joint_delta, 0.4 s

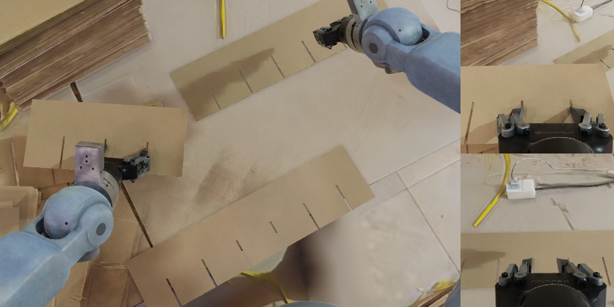R joints -3 27 -48 79 95 -32 19, 616 -436 99, 56 -1 -83, -2 -100 0, 39. L joints -23 -46 80 -104 -103 21 -30, 548 49 159, 51 -36 -78, -55 -83 2, 74. Camera 122 49 1292, 27 -14 -95, -47 -88 0

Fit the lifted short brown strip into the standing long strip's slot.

R556446488620591465548493 L505552494463603466617489
